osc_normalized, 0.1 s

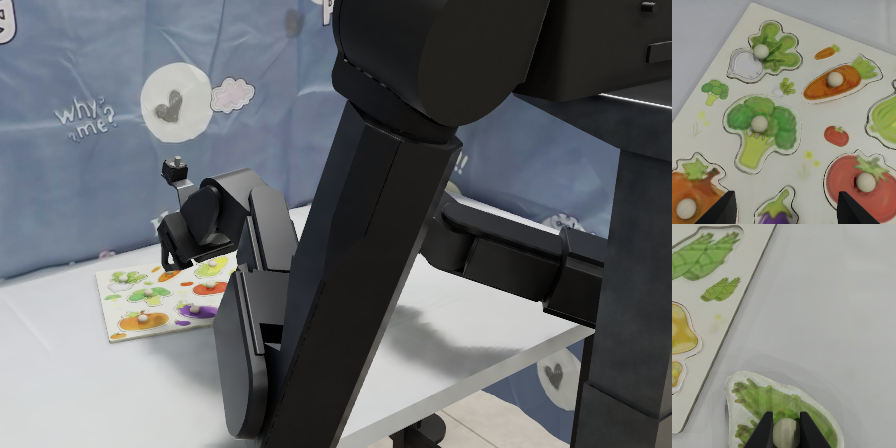R 373 -26 47, 71 2 -70, 3 -100 0, 12. L 486 197 78, 69 11 -71, 15 -99 -1, 47. Camera -411 609 510, 74 -56 -37, -60 -80 0

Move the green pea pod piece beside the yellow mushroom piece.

[-0.010, 0.006, -0.022, -0.002, -0.004, 0.002, 1.00, 0.000, 0.000, 0.000, 0.000, 0.000, 0.000, 0.05]
